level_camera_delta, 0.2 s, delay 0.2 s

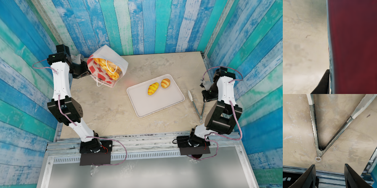R 394 844 430, 0 100 -1, 96 1 27, 33. L -332 722 561, 35 86 38, 88 -43 17, 3. Camera 980, -2 87 49, 100 2 0

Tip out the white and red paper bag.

R500500500500500500501 L439468535538547547497
